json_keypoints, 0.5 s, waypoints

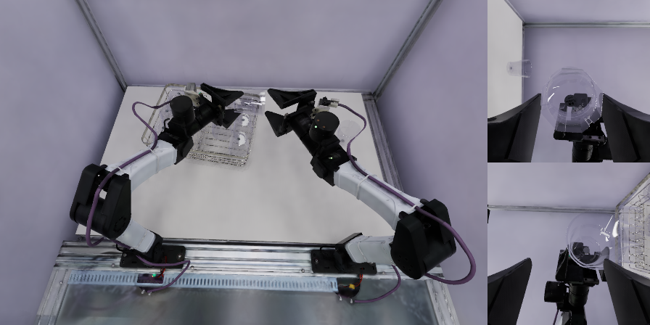R 371 -55 333, 88 48 3, 2 1 -100, 89. L 405 43 296, 75 -66 -4, 3 -2 100, 67. Camera -150 14 889, 50 1 -87, 3 -100 1
{"right": {"points": [266.4, -113.3, 329.7, 370.2, -56.2, 387.4, 372.7, -54.7, 278.3]}, "left": {"points": [315.1, 122.0, 300.8, 406.4, 41.9, 340.1, 404.1, 44.0, 252.9]}}

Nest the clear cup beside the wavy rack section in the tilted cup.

{"right": {"points": [264.8, -112.4, 328.8, 366.9, -50.8, 385.3, 368.1, -50.0, 275.8]}, "left": {"points": [313.3, 122.2, 304.4, 402.2, 40.6, 337.1, 401.3, 41.6, 267.0]}}
